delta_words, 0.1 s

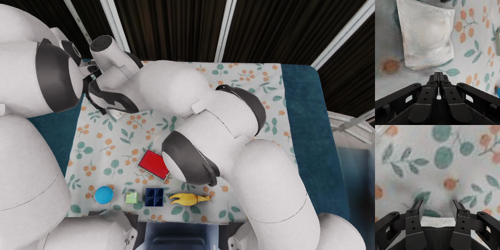R -222 831 451, 6 100 0, 54 -3 -84, 45. L -335 820 383, 34 81 -47, 43 -58 -70, 1. Camera 851, 2 93 36, 100 -2 0

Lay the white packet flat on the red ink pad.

R left 4 down 5 away 4 tipaway 1 tipleft 1 close 1 L left 3 down 14 away 6 tipaway 0 close 1
